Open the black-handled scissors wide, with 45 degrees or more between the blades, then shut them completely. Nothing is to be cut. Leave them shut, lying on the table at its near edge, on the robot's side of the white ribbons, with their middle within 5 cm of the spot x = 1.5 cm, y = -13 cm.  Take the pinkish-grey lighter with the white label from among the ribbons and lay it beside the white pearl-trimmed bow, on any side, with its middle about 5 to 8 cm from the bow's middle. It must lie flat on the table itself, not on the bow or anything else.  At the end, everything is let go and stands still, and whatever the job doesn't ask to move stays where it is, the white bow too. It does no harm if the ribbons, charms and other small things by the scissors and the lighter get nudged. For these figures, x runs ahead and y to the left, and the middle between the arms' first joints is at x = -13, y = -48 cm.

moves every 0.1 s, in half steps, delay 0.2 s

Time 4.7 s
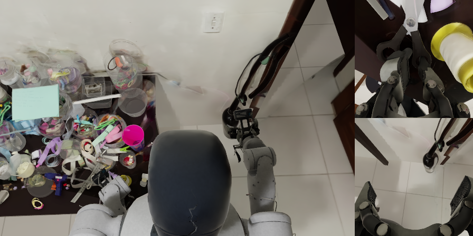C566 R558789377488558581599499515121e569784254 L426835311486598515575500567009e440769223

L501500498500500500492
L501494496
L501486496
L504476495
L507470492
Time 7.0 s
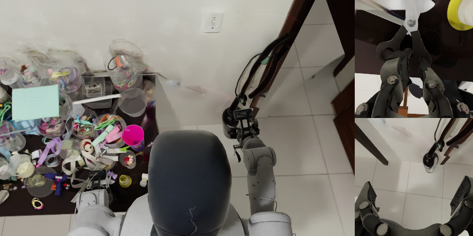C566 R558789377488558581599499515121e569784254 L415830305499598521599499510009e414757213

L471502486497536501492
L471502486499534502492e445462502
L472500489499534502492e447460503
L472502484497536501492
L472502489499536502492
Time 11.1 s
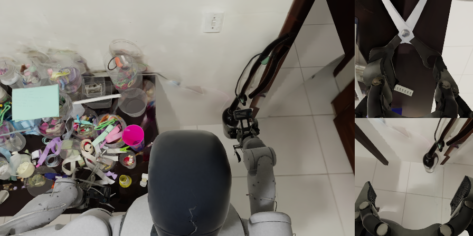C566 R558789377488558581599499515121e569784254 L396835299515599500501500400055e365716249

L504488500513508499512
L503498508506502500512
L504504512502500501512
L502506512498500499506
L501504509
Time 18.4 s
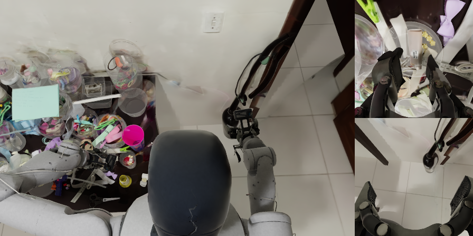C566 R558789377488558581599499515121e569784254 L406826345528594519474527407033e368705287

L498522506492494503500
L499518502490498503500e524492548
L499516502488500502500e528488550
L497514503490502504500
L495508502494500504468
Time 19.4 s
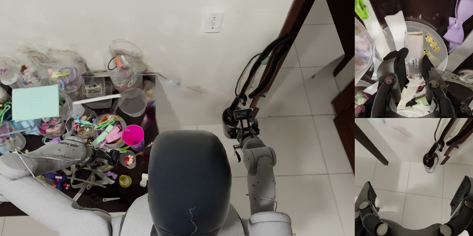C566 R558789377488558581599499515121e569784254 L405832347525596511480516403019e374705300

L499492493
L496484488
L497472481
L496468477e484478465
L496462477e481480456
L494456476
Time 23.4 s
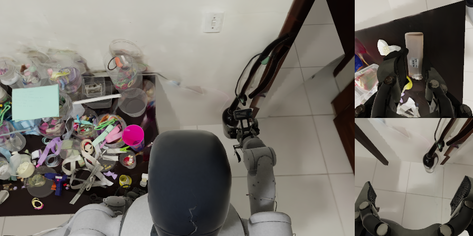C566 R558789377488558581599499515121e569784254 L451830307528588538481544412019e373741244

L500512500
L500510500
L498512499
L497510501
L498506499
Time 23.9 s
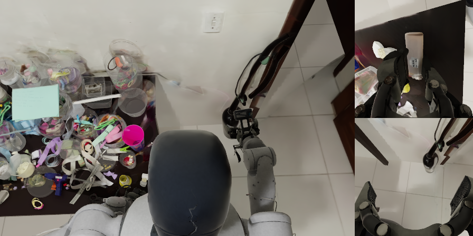C566 R558789377488558581599499515121e569784254 L451833307528588538481544412019e374742244

hold
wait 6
L498502499500500500514
L498500499500500500512
L494486493497502501513
L492470488497502501505
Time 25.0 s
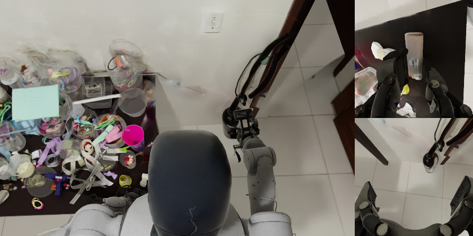C566 R558789377488558581599499515121e569784254 L451834307528588538481544412024e374742244

L494460493487500501506
L500458496473500502500
L503452514473500504505
L505454519473500504500
L509456521473500502505
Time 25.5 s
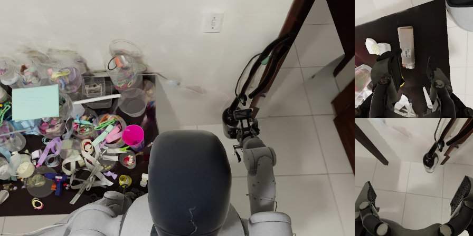C566 R558789377488558581599499515121e569784254 L449827302525594522479528406036e373740247

L509458521473500502500e506528567
L505472519487500501500e496506554
L497490518
hold
hold
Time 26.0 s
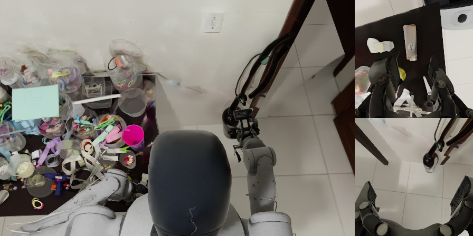C566 R558789377488558581599499515121e569784254 L450819304522597501478506403041e375748256

hold
hold
hold
hold
hold
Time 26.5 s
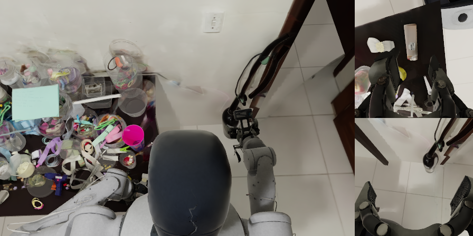C566 R558789377488558581599499515121e569784254 L450819305522597501478506403041e375748256

hold
hold
hold
hold
hold
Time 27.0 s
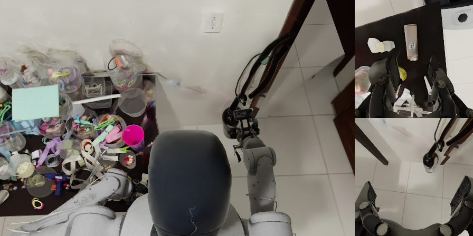C566 R558789377488558581599499515121e569784254 L450819305522597502478507403041e375748256

hold
hold
hold
hold
hold
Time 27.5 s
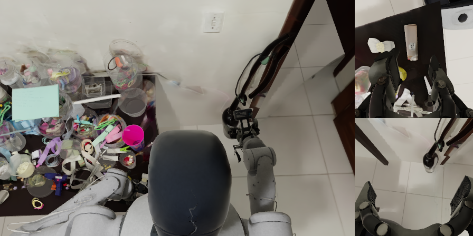C566 R558789377488558581599499515121e569784254 L450819305522597502478507403041e375748256

done
